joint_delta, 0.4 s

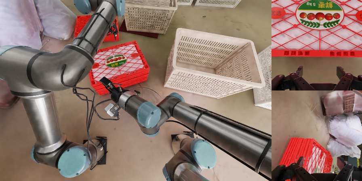R joints 125 -93 137 -194 -81 85, 335 159 271, 61 62 -49, 34 35 87, 88. L joints 72 -48 49 -84 -95 -34, 743 179 198, -14 -4 -99, -30 96 0, 88. Camera 103 24 749, 39 -3 -92, -5 -100 2

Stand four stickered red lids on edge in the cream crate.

R502604498361430525500
